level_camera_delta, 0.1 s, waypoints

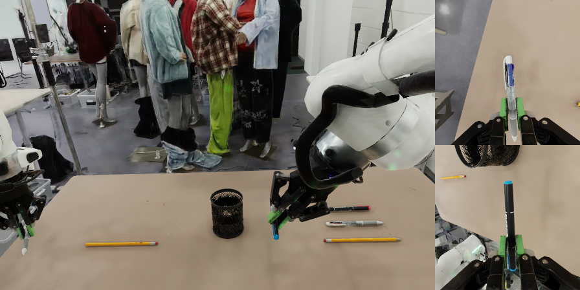R 97 411 507, -60 80 5, 80 60 -8, 10. L -501 494 604, 0 100 0, 93 0 38, 10. Camera 555, -3 43 90, 100 6 0

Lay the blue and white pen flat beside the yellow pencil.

R445495480502497515490 L500501500499501500490
